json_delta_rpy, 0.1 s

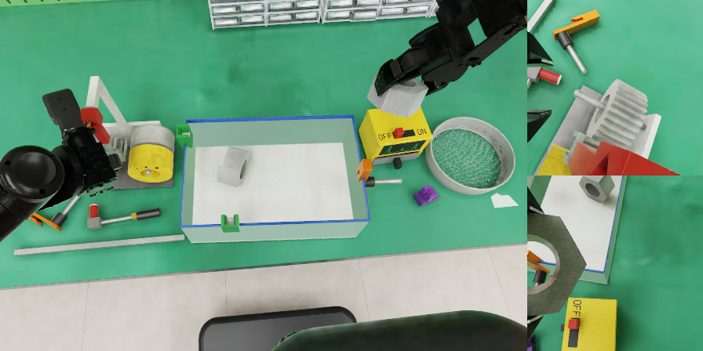R 561 -235 283, 7 31 -95, 9 -95 -30, 86. L 508 378 148, 29 36 -89, 43 -87 -22, 43. Camera 151 58 862, 41 -4 -91, -10 -99 0

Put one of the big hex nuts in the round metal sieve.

{"right": {"position": {"x": -1.6, "y": -13.2, "z": 0.5}, "grip": 0.42}, "left": {"position": {"x": -2.6, "y": 12.6, "z": -5.1}, "rotation": {"roll": 0.3, "pitch": -1.0, "yaw": 2.1}, "grip": 0.41}}
